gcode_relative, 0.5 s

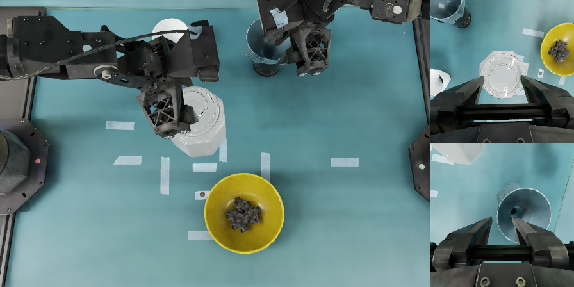R 205 -107 120, 1 39 -92, 97 20 10, 34. L 81 57 175, 8 -42 -91, -98 -19 0, 62. Camera -168 -15 779, 28 5 -96, 2 -100 -4

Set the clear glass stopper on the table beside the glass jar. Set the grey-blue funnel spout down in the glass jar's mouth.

T1 G91 G1 X0.0 Y1.4 Z-3.3 A0.1 B0.1 C0.1 S34.0
T2 G91 G1 X0.4 Y-1.2 Z-2.2
